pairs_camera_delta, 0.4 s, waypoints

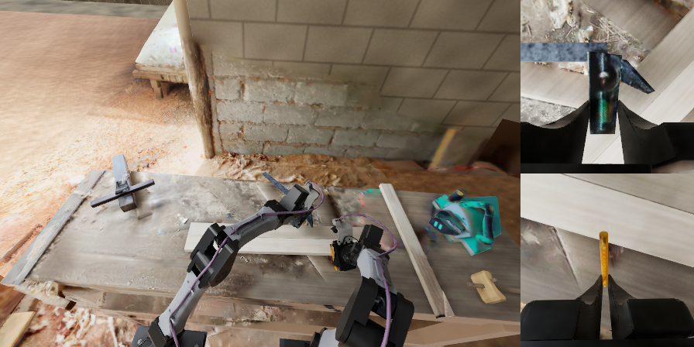R 285 333 844, -22 23 95, 96 -12 25, 7. L 157 182 929, 50 12 86, 67 57 -47, 36. Camera 894, 3 -67 -75

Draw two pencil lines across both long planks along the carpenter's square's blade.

R: position x=+10 y=+32 z=-12 rotation rx=-17.5 ry=+2.8 rz=-15.5 grip=-7 | L: position x=-44 y=-70 z=+49 rotation rx=+1.7 ry=-18.0 rz=-20.8 grip=-36
